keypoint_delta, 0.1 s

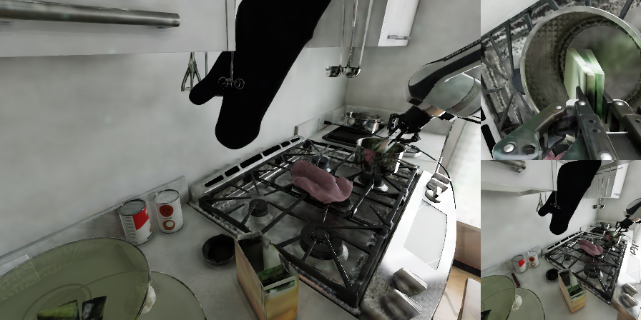R 563 325 831, -25 85 46, 36 52 -77, 16. Camera 503, -1 43 90, 100 1 0

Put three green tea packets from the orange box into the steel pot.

R501516497505501500502497508
